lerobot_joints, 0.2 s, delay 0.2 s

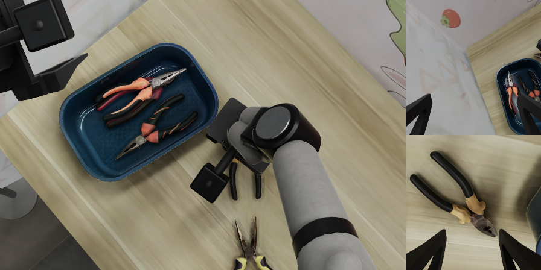R joints -79 7 -99 -72 -32 -32 -44, 395 50 59, 5 2 -100, -21 98 1, 55. L joints -139 107 -118 -141 76 47 9, 279 255 371, 79 2 -61, -30 -85 -43, 89. Camera 218 -56 1017, 14 16 -98, 75 -66 0
{"right_j1.pos": -78.8, "right_j2.pos": 6.9, "right_j3.pos": -98.8, "right_j4.pos": -72.3, "right_j5.pos": -32.2, "right_j6.pos": -31.5, "right_j7.pos": -43.9, "right_grip.pos": 61, "left_j1.pos": -139.4, "left_j2.pos": 107.3, "left_j3.pos": -118.2, "left_j4.pos": -141.2, "left_j5.pos": 75.5, "left_j6.pos": 47.1, "left_j7.pos": 9.4, "left_grip.pos": 99}

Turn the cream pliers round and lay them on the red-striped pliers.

{"right_j1.pos": -77.5, "right_j2.pos": 12.1, "right_j3.pos": -98.2, "right_j4.pos": -84.9, "right_j5.pos": -10.7, "right_j6.pos": 5.9, "right_j7.pos": -55.2, "right_grip.pos": 63, "left_j1.pos": -139.4, "left_j2.pos": 107.3, "left_j3.pos": -118.2, "left_j4.pos": -141.2, "left_j5.pos": 75.5, "left_j6.pos": 47.1, "left_j7.pos": 9.4, "left_grip.pos": 99}
